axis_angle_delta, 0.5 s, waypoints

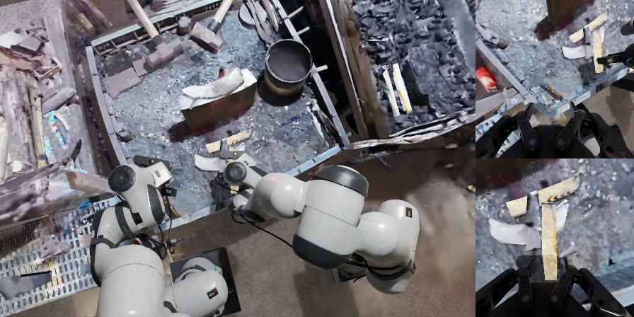R 352 67 64, 10 0 -100, -23 -97 -2, 65. L 344 351 262, -1 1 -100, -42 -91 0, 84. Camera 198 92 1304, 18 -5 -98, -25 -97 0

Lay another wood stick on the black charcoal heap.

right position: 0.2 0.3 -2.2; rotation: 0.04 -0.09 1.00 0.4
left position: 0.0 0.0 0.0; rotation: 0.04 1.00 0.02 0.1; gripper: 8.3
